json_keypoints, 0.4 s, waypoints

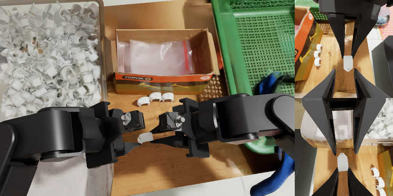R 471 -27 126, 0 74 -67, 100 -1 0, 15. L 475 18 135, 5 -74 -67, -100 -7 0, 32. Camera 373 56 709, 29 -12 -95, -10 -99 9
{"right": {"points": [470.8, -115.7, 206.4, 453.8, -26.5, 126.0, 488.9, -26.8, 126.0]}, "left": {"points": [468.7, 106.8, 216.0, 448.9, 16.4, 135.3, 501.1, 20.0, 135.4]}}

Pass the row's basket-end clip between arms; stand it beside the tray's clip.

{"right": {"points": [470.8, -115.7, 206.4, 461.5, -26.6, 126.0, 481.5, -26.7, 126.0]}, "left": {"points": [461.2, 99.1, 210.9, 442.8, 7.6, 131.0, 495.4, 12.1, 131.1]}}
